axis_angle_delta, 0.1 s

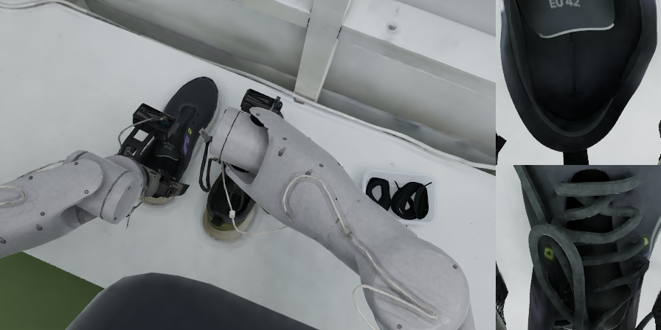R 410 107 56, 8 7 -99, 5 -100 -7, 104. L 328 251 66, 34 -2 -94, -3 -100 1, 110. Camera 195 3 1022, 22 10 -97, 42 -91 0

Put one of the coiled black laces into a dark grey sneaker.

right position: 0.2 -0.4 4.0; rotation: 0.93 0.38 -0.03 2.6; gripper: 10.6
left position: 0.4 0.1 4.2; rotation: -0.80 -0.59 -0.12 3.2; gripper: 11.2
